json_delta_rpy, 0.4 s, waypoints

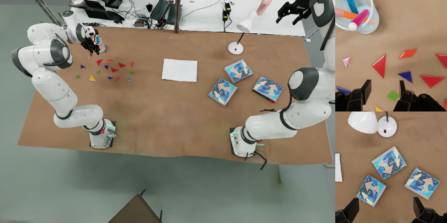R 547 -582 518, 0 5 -100, -3 -100 -5, 87. L 594 659 136, 1 -2 -100, -21 -98 2, 51. Camera -209 18 1172, 31 2 -95, 6 -100 0

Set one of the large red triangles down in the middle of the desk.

{"left": {"position": {"x": 11.1, "y": 29.6, "z": -113.5}, "rotation": {"roll": 0.7, "pitch": 0.5, "yaw": -4.1}}}
